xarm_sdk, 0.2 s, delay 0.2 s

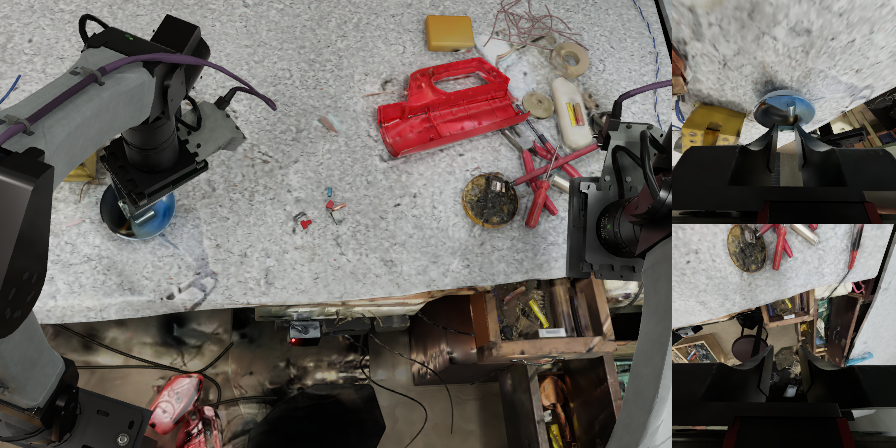R 314 -292 178, 35 -7 -94, 22 -96 15, 39. L 264 232 47, -6 0 -100, -60 -80 3, 26. Camera -2 -3 843, 37 -1 -93, 28 -95 13
right.set_servo_cartesian([314.4, -292.0, 178.1, 170.9, -18.7, 15.5])
right.set_gripper_position(385)
left.set_servo_cartesian([263.9, 231.7, 46.8, 178.1, 2.9, -37.0])
left.set_gripper_position(253)

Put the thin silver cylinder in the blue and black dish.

right.set_servo_cartesian([314.6, -292.1, 178.2, 170.9, -18.7, 15.5])
right.set_gripper_position(392)
left.set_servo_cartesian([275.8, 231.9, 33.5, 179.7, 1.0, -35.9])
left.set_gripper_position(230)
